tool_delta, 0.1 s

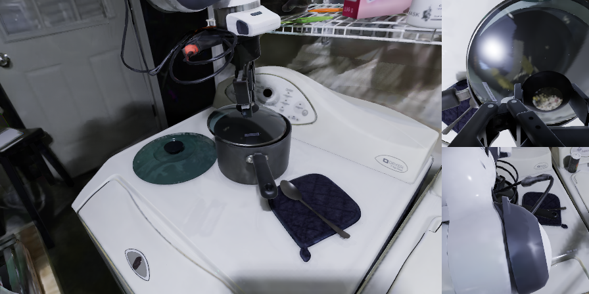R 42 278 557, 9 100 -2, 22 0 98, 54. Camera 439, -5 56 82, 100 8 0

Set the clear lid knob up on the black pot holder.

R502499471500501500460
